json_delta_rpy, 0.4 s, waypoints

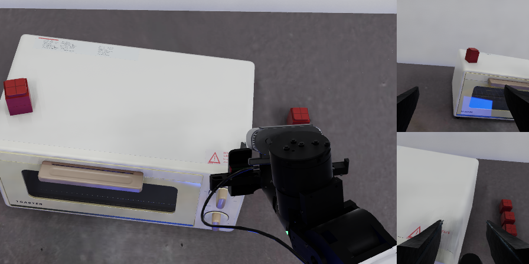R 424 -174 240, 84 9 -53, 11 -99 -1, 48. L 244 265 273, 97 -23 -4, -22 -95 20, 93. Camera -2 -6 921, 55 -10 -83, -5 -99 9

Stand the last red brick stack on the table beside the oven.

{"right": {"position": {"x": 28.1, "y": 155.2, "z": 29.0}, "rotation": {"roll": 0.5, "pitch": -6.3, "yaw": 5.2}}, "left": {"position": {"x": 0.0, "y": 0.0, "z": 0.2}}}
